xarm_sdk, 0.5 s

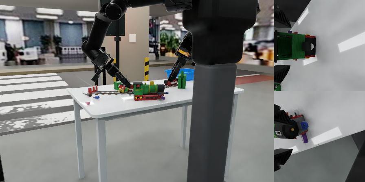R 268 45 119, -16 58 -80, -87 30 39, 49. L 358 302 92, -24 -67 -70, 94 -33 0, 73. Camera -729 828 344, 86 -46 -23, -47 -88 0
right.set_servo_cartesian([268.2, 45.4, 118.9, 153.7, 27.2, -121.8])
right.set_gripper_position(425)
left.set_servo_cartesian([358.4, 302.3, 91.8, 179.9, 45.4, 70.6])
left.set_gripper_position(626)

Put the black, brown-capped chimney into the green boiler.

right.set_servo_cartesian([268.3, 45.3, 118.9, 153.8, 27.1, -121.8])
right.set_gripper_position(428)
left.set_servo_cartesian([374.0, 320.9, 91.1, 185.6, 40.2, 85.3])
left.set_gripper_position(454)
